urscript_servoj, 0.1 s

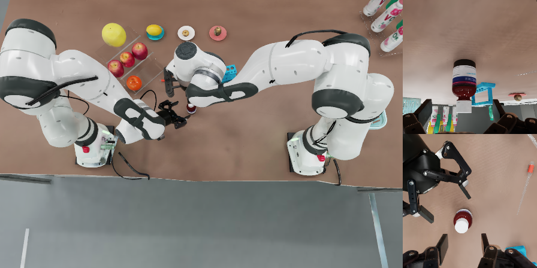R joints 82 17 -10 -115 5 133 -30, 176 53 166, 0 2 -100, 98 18 1, 51. L joints -65 6 -21 -160 137 132 13, 138 84 86, 56 -63 -53, 75 66 0, 88. Camera -280 -21 1177, 26 1 -96, 4 -100 0
servoj([1.4225, 0.2903, -0.1693, -2.0063, 0.0797, 2.3137, -0.5320]) # right
rq_move(106) # right
servoj([-1.1285, 0.1060, -0.3602, -2.7924, 2.3981, 2.3076, 0.2317]) # left
rq_move(0) # left

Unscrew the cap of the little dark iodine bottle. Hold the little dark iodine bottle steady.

servoj([1.4314, 0.2809, -0.1649, -2.0102, 0.0721, 2.2966, -0.5290]) # right
rq_move(1) # left
